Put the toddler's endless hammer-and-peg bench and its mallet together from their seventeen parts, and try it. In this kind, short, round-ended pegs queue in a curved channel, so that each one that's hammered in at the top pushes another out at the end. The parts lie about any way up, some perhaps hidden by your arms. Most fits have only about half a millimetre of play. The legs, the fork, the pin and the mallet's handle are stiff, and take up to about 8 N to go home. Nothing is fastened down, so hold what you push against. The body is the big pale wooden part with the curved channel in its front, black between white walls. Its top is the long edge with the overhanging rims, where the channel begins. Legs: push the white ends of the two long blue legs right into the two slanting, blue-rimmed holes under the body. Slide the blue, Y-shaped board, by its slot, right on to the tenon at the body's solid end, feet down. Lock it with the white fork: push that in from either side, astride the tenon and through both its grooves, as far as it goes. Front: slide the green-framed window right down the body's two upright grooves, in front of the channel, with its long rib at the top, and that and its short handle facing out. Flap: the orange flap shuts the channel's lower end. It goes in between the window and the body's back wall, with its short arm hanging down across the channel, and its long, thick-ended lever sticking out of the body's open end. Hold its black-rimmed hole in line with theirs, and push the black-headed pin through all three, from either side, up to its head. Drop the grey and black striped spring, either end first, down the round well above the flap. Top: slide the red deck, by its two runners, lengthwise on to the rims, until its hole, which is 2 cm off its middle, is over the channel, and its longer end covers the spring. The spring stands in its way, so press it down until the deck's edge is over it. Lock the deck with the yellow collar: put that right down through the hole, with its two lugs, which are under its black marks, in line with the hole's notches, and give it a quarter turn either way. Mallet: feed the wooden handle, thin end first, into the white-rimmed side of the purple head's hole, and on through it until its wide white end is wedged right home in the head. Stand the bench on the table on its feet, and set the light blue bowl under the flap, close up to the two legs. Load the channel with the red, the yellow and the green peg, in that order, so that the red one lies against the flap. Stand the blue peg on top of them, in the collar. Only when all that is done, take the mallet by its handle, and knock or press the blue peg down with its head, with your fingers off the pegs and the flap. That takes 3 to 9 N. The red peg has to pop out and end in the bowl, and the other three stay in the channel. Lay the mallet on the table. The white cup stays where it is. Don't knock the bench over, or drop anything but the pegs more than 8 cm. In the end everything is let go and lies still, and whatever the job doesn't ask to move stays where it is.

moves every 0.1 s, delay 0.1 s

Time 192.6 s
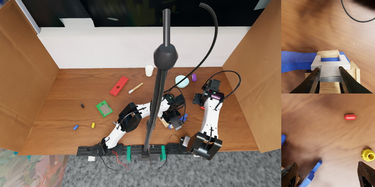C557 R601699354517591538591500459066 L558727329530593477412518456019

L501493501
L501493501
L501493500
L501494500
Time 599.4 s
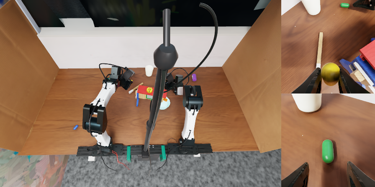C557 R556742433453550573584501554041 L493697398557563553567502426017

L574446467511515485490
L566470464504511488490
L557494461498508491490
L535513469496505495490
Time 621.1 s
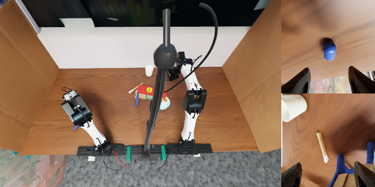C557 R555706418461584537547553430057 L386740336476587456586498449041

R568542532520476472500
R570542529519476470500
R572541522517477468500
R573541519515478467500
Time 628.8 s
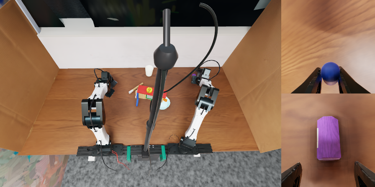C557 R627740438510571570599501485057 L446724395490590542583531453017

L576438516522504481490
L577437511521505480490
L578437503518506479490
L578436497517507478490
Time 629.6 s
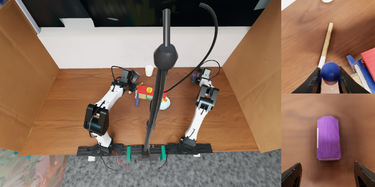C557 R627740438510571570599501485057 L498702397536569563581511442017

L565456465507511477490
L558470461505511480490
L536494468503507488490
L519511477502504494490
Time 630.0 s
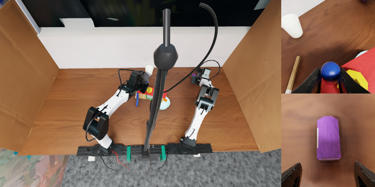C557 R627740438510571570599501485057 L520695388559554561572500431017

L503508486502500498490
L498497492
L498489494502498499490
L498489494502498499490
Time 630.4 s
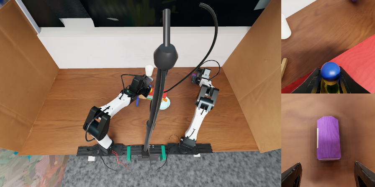C557 R627740438510571570599501485057 L521699387560553560571499430017

L498489494502498499490
L498489494
L497489496502498499490
L497489498502498499490
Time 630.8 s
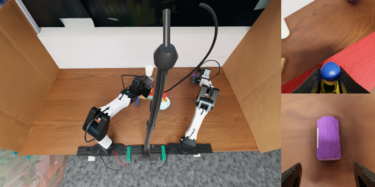C557 R627740438510571570599501485057 L522698385561553560571498429017

L497493500
L498498500
hold
hold
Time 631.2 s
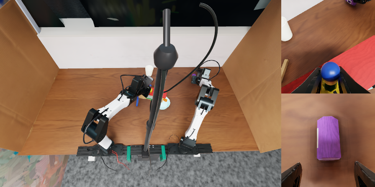C557 R627740438510571570599501485057 L521696385560551561572499431017

hold
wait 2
L498503500501500499490
L495506500502500497490
L496505501502500497490
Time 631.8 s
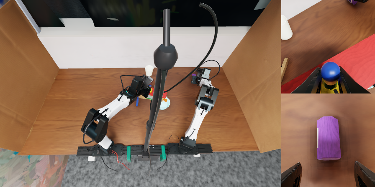C557 R627740438510571570599501485057 L521698385560551562572499431017

L497502501
L498497502
L499496503
L499496503
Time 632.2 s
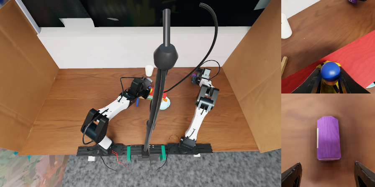C557 R627740438510571570599501485057 L520699384560551562572499431017

L499496503
L498498502
L499498501
hold
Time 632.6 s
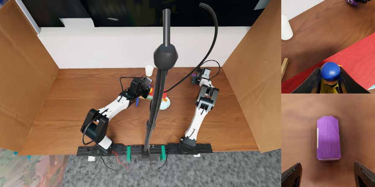C557 R627740438510571570599501485057 L520699385561549562572499431017

hold
hold
hold
L501504500
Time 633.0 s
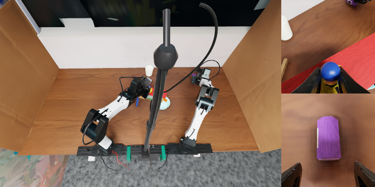C557 R627740438510571570599501485057 L520698385561549562572498431017

L501508500
L501513499
L501515499
L502513499
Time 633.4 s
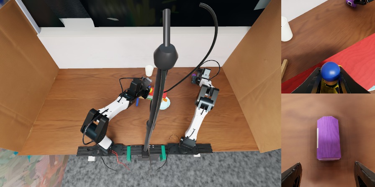C557 R627740438510571570599501485057 L520700385562547563572499431017

L502511500
L502509500
L502509500
L502509500
L502509500
L501509500
L501509501
L500508501
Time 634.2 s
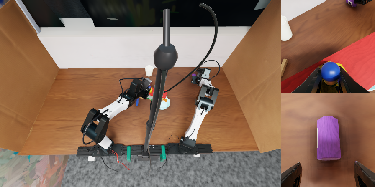C557 R627740438510571570599501485057 L520701385562548563572498431017

L500506501
L500503500
hold
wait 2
L500501500500500501516
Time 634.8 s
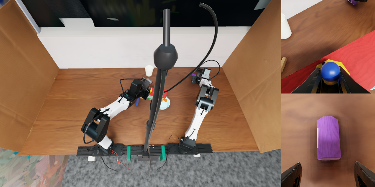C557 R627740438510571570599501485057 L520702385561549562572498431017

L500501500500500501516
L500501500500500501512
hold
hold
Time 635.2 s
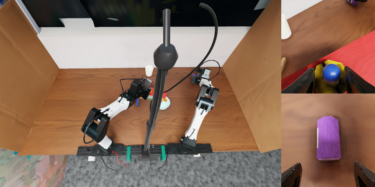C557 R627740438510571570599501485057 L520702385561549562572498431032

hold
R500491495500499501500 L495490495
R500482489500497501500 L490478490500501501500
R500491497 L485467494501502504500
R502499507 L484458501503503506500
R501500508 L484458524504504510500
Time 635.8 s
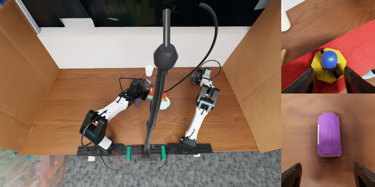C557 R627740436508572569599502487057 L516702381557559558572499431032

R501500507 L486458540505505512500
R500504504 L486471550503506513500
R499505504 L484487550500507515500
R499505504 L481492548498508514500
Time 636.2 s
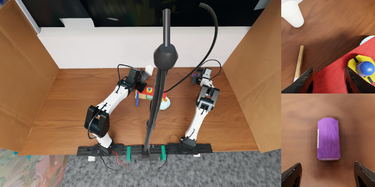C557 R627739437508571570599502487057 L509697394546571553570507429032

R500505504 L479490547499509512500
R500504503 L475492543498509511500
R499502502 L472495540498509510500
L467503535495508510500
